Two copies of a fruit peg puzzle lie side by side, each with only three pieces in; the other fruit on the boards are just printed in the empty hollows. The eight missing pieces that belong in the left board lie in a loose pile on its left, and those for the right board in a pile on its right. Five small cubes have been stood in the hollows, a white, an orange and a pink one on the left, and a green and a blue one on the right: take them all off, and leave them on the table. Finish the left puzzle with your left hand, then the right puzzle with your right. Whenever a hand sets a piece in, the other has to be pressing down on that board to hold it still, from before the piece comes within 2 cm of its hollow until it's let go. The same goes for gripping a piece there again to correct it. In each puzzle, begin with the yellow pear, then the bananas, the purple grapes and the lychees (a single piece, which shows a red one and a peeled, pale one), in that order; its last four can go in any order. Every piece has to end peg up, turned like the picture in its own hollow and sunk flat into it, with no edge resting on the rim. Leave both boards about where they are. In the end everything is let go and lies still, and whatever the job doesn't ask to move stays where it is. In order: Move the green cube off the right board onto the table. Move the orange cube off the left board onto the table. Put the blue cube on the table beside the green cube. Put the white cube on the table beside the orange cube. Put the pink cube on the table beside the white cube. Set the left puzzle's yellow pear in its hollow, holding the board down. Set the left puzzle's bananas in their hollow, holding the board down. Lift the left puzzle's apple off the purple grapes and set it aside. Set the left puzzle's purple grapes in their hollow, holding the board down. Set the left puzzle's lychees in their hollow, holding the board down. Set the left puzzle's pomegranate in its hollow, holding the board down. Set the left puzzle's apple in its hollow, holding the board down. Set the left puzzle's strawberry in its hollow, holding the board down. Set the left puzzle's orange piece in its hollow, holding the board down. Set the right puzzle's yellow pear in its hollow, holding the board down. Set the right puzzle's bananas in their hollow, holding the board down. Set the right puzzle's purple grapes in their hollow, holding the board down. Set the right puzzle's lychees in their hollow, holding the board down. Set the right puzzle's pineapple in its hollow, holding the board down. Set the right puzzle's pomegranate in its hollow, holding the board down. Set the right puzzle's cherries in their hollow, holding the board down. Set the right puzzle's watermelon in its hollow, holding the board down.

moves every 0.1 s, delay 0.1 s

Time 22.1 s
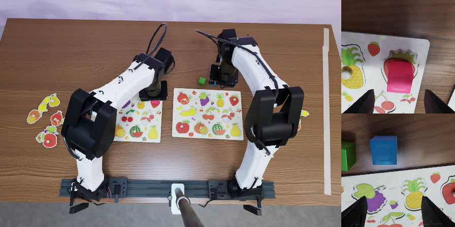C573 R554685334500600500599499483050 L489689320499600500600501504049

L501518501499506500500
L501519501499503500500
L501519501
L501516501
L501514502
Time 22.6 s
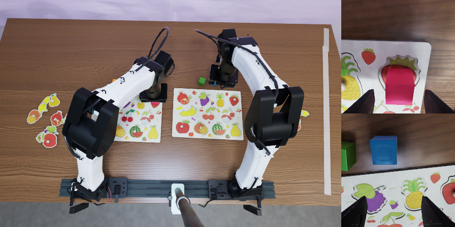C573 R554685334500600500599499483050 L489692320500600500600500499049

L501511502
L500510500
L500509500
L500508499
L500508499
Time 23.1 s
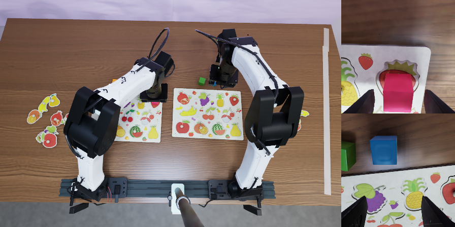C573 R554685334500600500599499483050 L489694321500600501600500499049

L500507499
L500504500
hold
hold
hold
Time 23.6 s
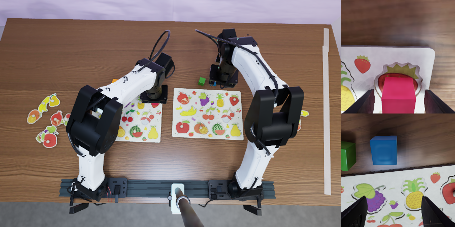C573 R554685334500600500599499483050 L489696320499600499600501498049

L501499501500500500469
L501499501500500500469
L501499501500500500483
L500499501500500500494
L500499501500500500494
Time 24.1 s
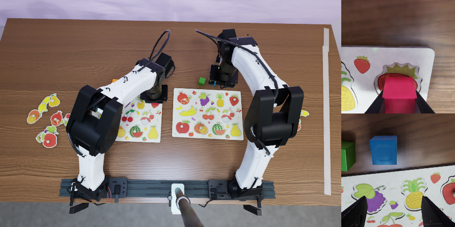C573 R554685334501600500599499483050 L489696321499600499600501498024

L500499501500500500494
L500493500500500500504
L500487500
L499469500
L498452499
L491451509
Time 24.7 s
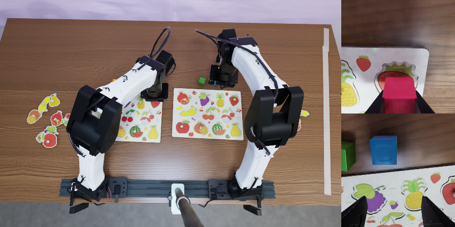C573 R554685334501600500599499483050 L490692322499600499600501497024

L483456516
L468478531
L457500541
L459528538497500502500
L466544530496502503500
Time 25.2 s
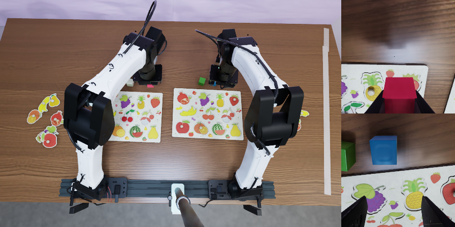C573 R554685334500600500599499483050 L482682335501600502600499500024

L482543515497503502500
L493535512501503501500
L499520509503502500500
L499513506503501500500
L498508502
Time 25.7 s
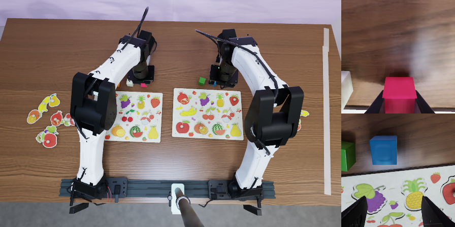C573 R554685334500600500599499483050 L476696341500600499600500498024

L498506499
L497505497500501501518
L497505497500501501518
L497505497499500501512
L498503498
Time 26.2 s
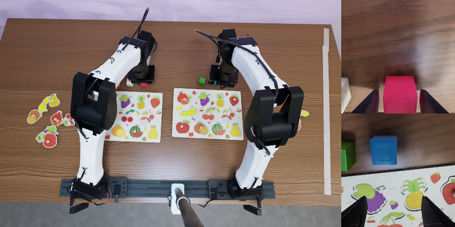C573 R554685334500600500599499483050 L476696342500600499600500497041

L498503498
L498503498
R500499500501500500460 L498497498
R500498500501500500460 L498491498
R497495499501497501469 L498471499
R493492499501494502489 L498452499
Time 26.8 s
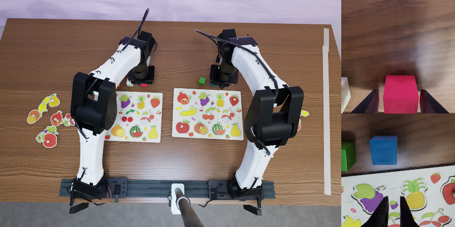C573 R554685334500600500599500483006 L476697341500600498600500497041

R475492497503480508500 L493444500501498500500
R458492495505467514500 L486446497502496500500
R434492493511449522500 L462460488500488501488
R418492491517437528500 L442470485501481501488
R409489491525431532500 L421478482501472501492
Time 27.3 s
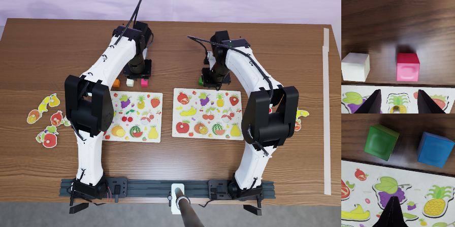C573 R542686333487599499598513515000 L471685340500600497600500501033

R404485495533429535500 L412483482502467501500
R404484497540431535500 L410485486505464501500
R405483499545434535500 L412485488506463501500
R418487501544446531500 L413485488506462502500
R431490503541457527500 L413486488506462502500
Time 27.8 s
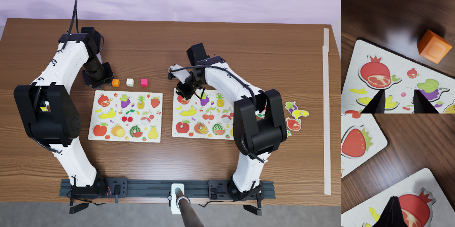C573 R509689328450586502547525585000 L435683331501600494590502544029

R454496506531472520500 L413487486505462503500
R471502507522482514500 L413487484504462503500
R484503507513490510500 L414487484504463503500
R491507502507494506500 L415487485504464503500
R494506498503496504500 L429494489502470503500
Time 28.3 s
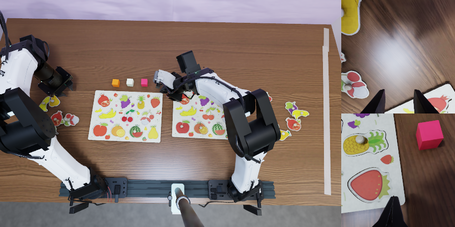C573 R495690330433574509517503599000 L399682324502600498558501582029

R496503496502497504500 L444505489500476501500
R496501496501497503500 L469515491498485500500
R497502495501497503500 L485517495498491500500
R497502495500497503500 L493511500500495501500
R497502495500498502500 L496508501501496502500
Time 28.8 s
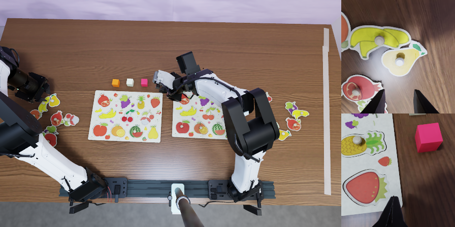C573 R494690330432573509515501599000 L381685320502600498536501593029

R498502495 L498505501
R499502496 L498502501
R499500498 L498500501
R498499499 L498499500
hold
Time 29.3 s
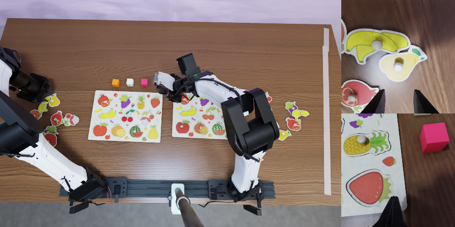C573 R494691329431572508514502599000 L381687321501600499535500594029

hold
hold
hold
hold
hold
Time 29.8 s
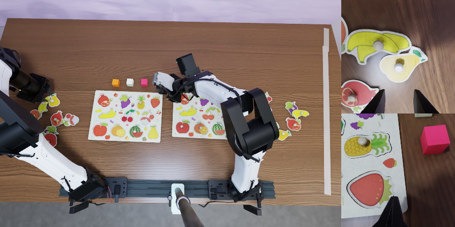C573 R494691329431572508514502599000 L381687321500600499533501594029

hold
R499503502 L499504500500505500500
R498507503500500500500 L499510500500509500500
R497513504 L497515500500516501500
R497518505 L495518501500522502500
R499517504 L494518502500519502500
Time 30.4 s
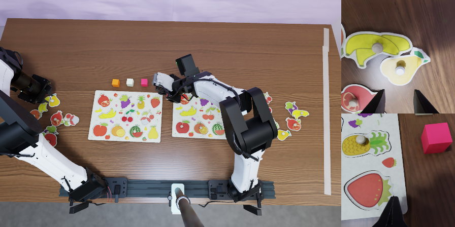C573 R493693329431572508513502599000 L381689320500600499540501592029

R501514504 L495519503500513501500
R505512503 L496518502500508500500
R508514502 L497516502500505500500
R511515501 L497513502500504500500
R513518499 L497511502
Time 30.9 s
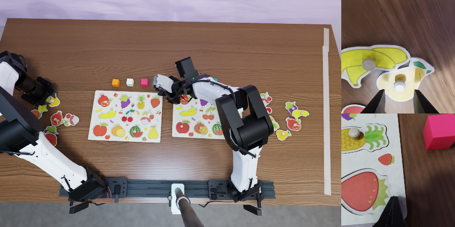C573 R493697330430571508512501599000 L380695321498600499550502586029

R513518499 L497508501
R512518499498501497500 L498506500
R512518499497501496500 L499505499
R512518499497502495500 L499505499
R512518499497502495500 L499505499
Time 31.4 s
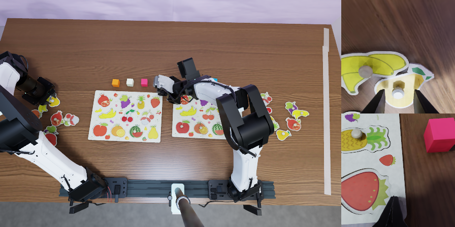C573 R493696330427568508510500599000 L379696321498600499551502586029

R512518499497503494500 L499504499
R512518499497503494500 L499503499
R511517498497503494500
R511517498497503494500
R511517498497503494500
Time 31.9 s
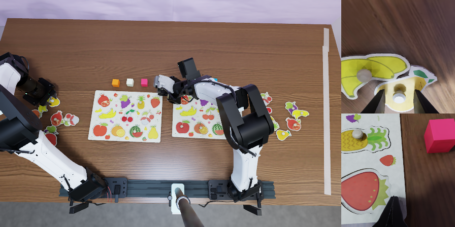C573 R493696330426567507510500600000 L379697321498600499553502585029

R511517498497503494500
R511517498497503494500 L500499500500499500478
R511517498497503494500 L500499500500499500478
R511517498497503494500 L500499501500499500489
R511517498497503494500
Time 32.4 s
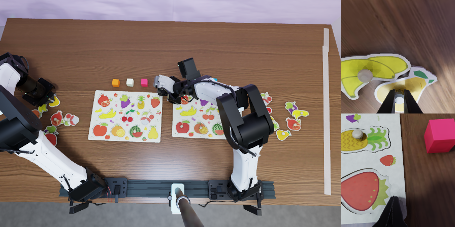C573 R493696330426567507510500600000 L379697321498600499553502585010

R511517498497503494500
R511517498497503494500
R511517498497503494500 L500493500500500500504
R511517498497503494500 L500487500
R511517498497503494500 L501471500
R511517498497503494500 L501455501
R511517498497503494500 L511456498501499501500
R511517498497503494500 L522462493501498501500
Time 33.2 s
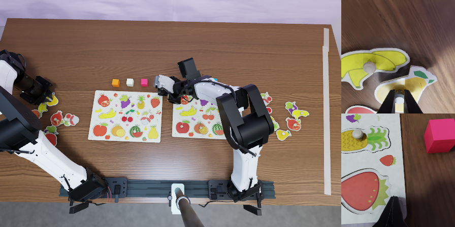C573 R493696330426567507510500600000 L379693321499600498553503585010

R511517498497503494500 L548472484501496500500
R511517498497503494500 L568480479501495500500
R511517498497503494500 L584486477502496500500
R511517498497503494500 L586486481505496501500
R511517498497503494500 L584487484507496502500
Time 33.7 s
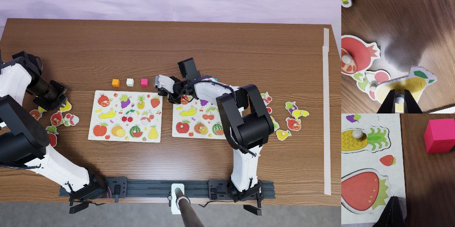C573 R493696330426567507510500600000 L401687311501600493551505586010

R511517498497503494500 L583488484507497501500
R511517498497503494500 L584491483507500500500
R511517498497503494500 L586492481506502499500
R511517498497503494500 L587493479506505498500
R511517498497503494500 L587493478505507497500
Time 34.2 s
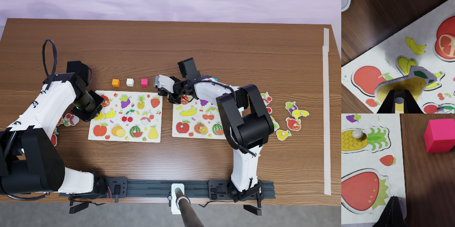C573 R493696330426567507510500600000 L436685302498600496558504581010

R511517498497503494500 L587494477504508497500
R511517498497503494500 L587495476504509497500
R511517498497503494500 L584497475503508497500
R511517498497503494500 L580499474503506497500
R511517498497503494500 L562508481502502497500
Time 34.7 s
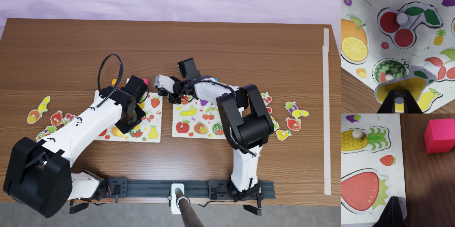C573 R493696330426567507510500600000 L472685292498600500574501567010

R511517498497503494500 L549515489502499497500
R511517498497503494500 L529521497502497496500
R511517498497503494500 L517522501502497496500
R511517498497503494500 L509517501501498497500
R511517498497503494500 L506512498
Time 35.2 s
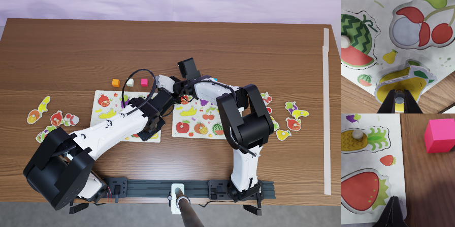C573 R493696330426567507510500600000 L486692288499600501575500566010

R511517498497503494500 L506505498
R511517498497503494500 L505502496
R511517498497503494500 L504501495
R511517498497503494500 L503501494
R511517498497503494500 L502501494
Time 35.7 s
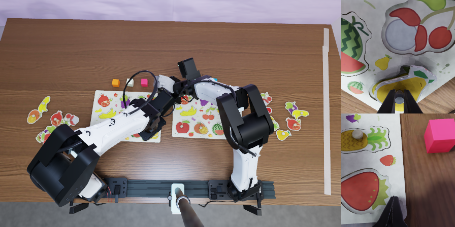C573 R493696330426567507510500600000 L487694289500600502575499566010

R511517498497503494500 L502501493
R511517498497503494500 L502501494
R511517498497503494500 L502500496
R511517498497503494500 L501499499
R511517498497503494500
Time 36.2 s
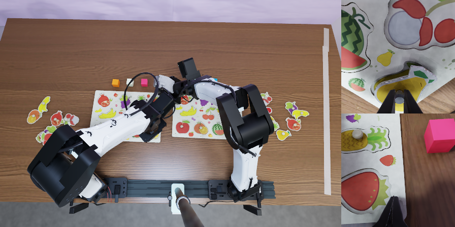C573 R493696330426567507510500600000 L487695288500600501575499566010

R511517498497503494500
R511517498497503494500
R511517498497503494500
R511517498497503494500
R511517498497503494500
R511517498497503494500
R511517498497503494500
R511517498497503494500
R511517498497503494500
R511517498497503494500
R511517498497503494500 L499502500
R511517498497503494500 L498505499499500501500
R511517498497503494500 L498506498498500502500
R511517498497503494500 L498507498498500502500
R511517498497503494500 L499506498498500502500
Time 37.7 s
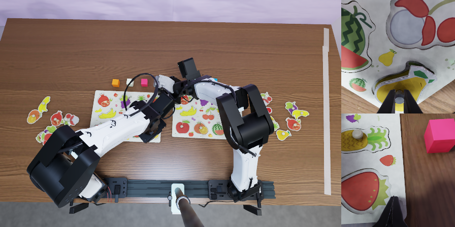C573 R493696330426567507510500600000 L487695287500600501575499566010

R511517498497503494500 L498506498498500502500
R511517498497503494500 L498506498498500502500
R511517498497503494500 L498506499498500502500
R511517498497503494500 L498506498498500502500
R511517498497503494500 L498506498498500502500
R511517498497503494500 L499505499
R511517498497503494500 L499504499
R511517498497503494500
R511517498497503494500
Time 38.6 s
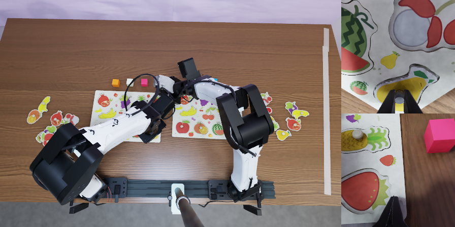C573 R493696330426567507510500600000 L486696287499600499575501566010

R511517498497503494500
R511517498497503494500 L500501500500500501514
R511517498497503494500 L500501500500500501514
R511517498497503494500 L500500501500500500510
R511517498497503494500 L501498502
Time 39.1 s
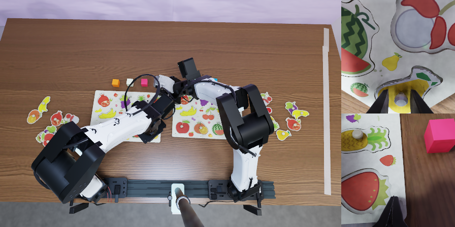C573 R493696330426567507510500600000 L486697286498600498575503566023

R511517498497503494500 L501498502
R511517498497503494500 L501498502
R511517498497503494500 L501492502
R511517498497503494500 L501486502
R507512499497503494500 L498470502
R503507499497503494500 L494454503501502500500
R500503500497503494500 L477455506500507499509
R497497501498503494500 L458465509499513500509
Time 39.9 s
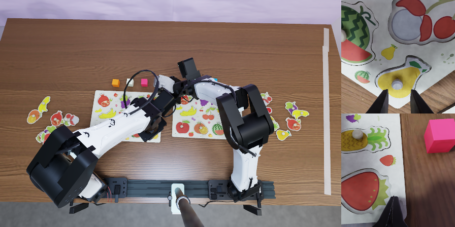C573 R493696330426567507510500600000 L487690288500600500576500565025

R498492503498503494500 L431483511497518502505
R499487502498503496500 L419493511496524503500
R500477498499503497500 L412498512497529502500
R499466494499504498500 L413499513498533501500
R498465477500508499500 L414498516499536500500
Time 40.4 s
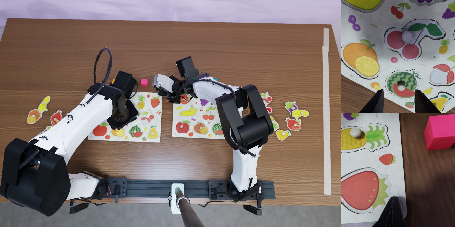C573 R493696329430571506512502599000 L459684296500600498583501555031

R495466460501512501500 L415498517499538500500
R493471438502516503500 L416497520499541500500
R490473433504520505500 L416498524500543500500
R489473434507523508500 L416498524500546500500
R487471441510525510500 L416498522500549500500
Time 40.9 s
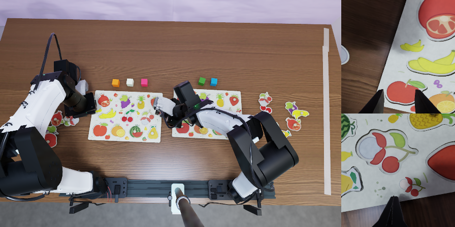C573 R496695301436576509524508597000 L423684304500600497597500524031

R486472459512523511500 L417498522499552499500
R486473473512521512500 L417498521499554499500
R487478496510518512500 L419499520498556498500
R489483508508514511500 L422500517498556497500
R488483515507511510500 L438504512497550497500
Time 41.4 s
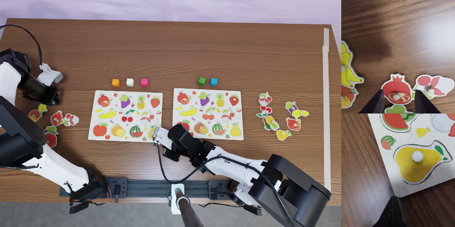C573 R495695278438575525539502592000 L387684315498600498596501471031

R487484514506507510500 L453508506497543496500
R488484511505504508500 L478514499496531496500
R489484508504503508500 L492518497497522496500
R489483507504502507500 L500515495498513497500
R489483507504502507500 L500511496499507497500
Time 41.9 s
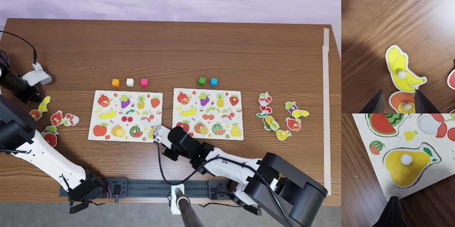C573 R495695280438573531545500589000 L371688319498600496576499435031

R490483506504501507500 L500510497499504498500
R490483506504501507500 L499508498500502498500
R490485505503501506500 L499507498
R492487504503501505500 L500507497
R494490503502500504500 L500507497
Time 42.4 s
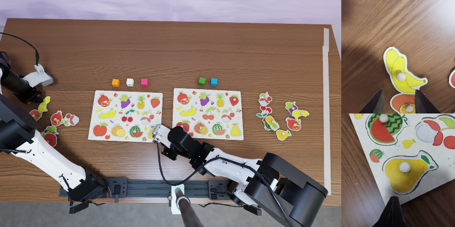C573 R494693281436570532546500589000 L371688319498600496574499433031

R496492503502500503500 L500507497
R498496502 L500504499
L501502500
L502500501
L502500501
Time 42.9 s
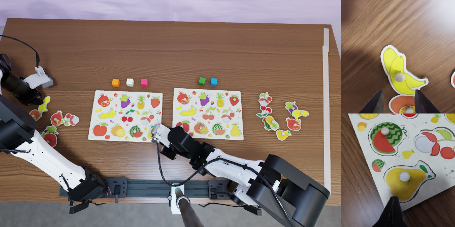C573 R492691281434567534546500589000 L370690318499600495574497432031

L502499501
hold
hold
hold
R499504499 L501503500
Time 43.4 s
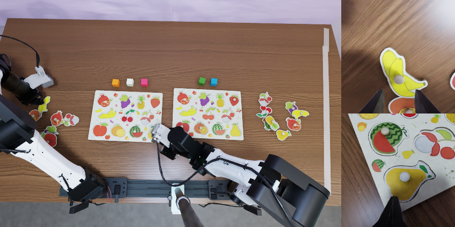C573 R492691281434567534546500589000 L371690318500600496574497432031

R498507499 L502507499
R498513499 L502510499
R500520498 L500511501
R502522497 L498509503
R504520496 L498509504
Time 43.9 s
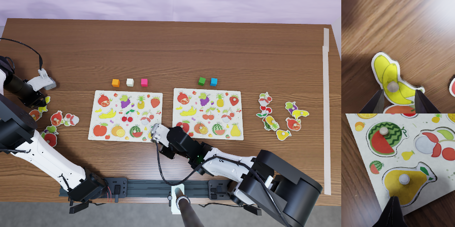C573 R492694282434567534546500589000 L372694317501600495574496432031

R506517495 L498509504
R508516494 L498508503
R509516493 L499506502
R512519492498500498500 L499504502
R512519492497500496500 L500502501
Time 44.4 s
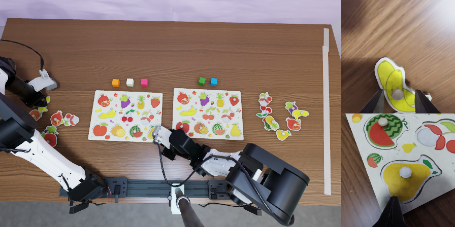C573 R492696282431563536546499589000 L371696318500600496574497432031

R512519492496500495500 L500502501
R511519491495500494500 L500502501
R511519490495500493500 L500502501
R511519490495500493500
R512519491495500493500
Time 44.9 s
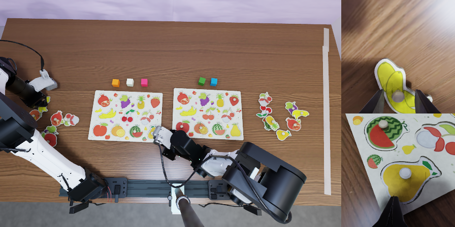C573 R492696282431562537546499589000 L371697318500600496574497432031

R512519492495500493500
R512518492495500493500 L499499501
R512518491495500493500 L499499501
R512518491495500493500 L499499501
R512519491495500493500
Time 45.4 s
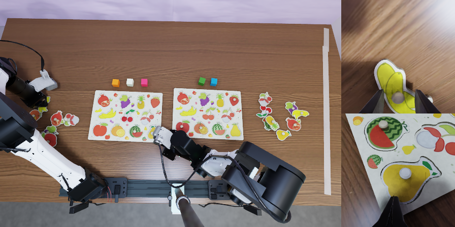C573 R492696282430562537546499589000 L371697318500600496574497432031

R512518491495500493500
R511518491495500493500 L500499501501501500475
R511517492495500493500 L500499501501500500475
R512517492495500493500 L500499501501500500488
R512518492494500493500
